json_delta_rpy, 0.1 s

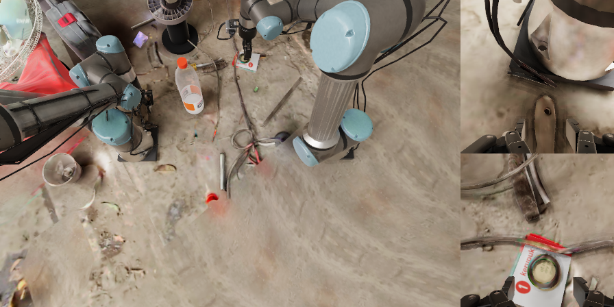R 415 -58 63, 0 0 -100, 100 6 0, 73. L 147 388 24, -33 -7 -94, -21 98 0, 54. Camera -304 29 991, 26 -1 -97, -1 -100 1

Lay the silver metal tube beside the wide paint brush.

{"left": {"position": {"x": 12.9, "y": -1.1, "z": 15.0}, "rotation": {"roll": 0.5, "pitch": -2.2, "yaw": 0.0}, "grip": 0.45}}
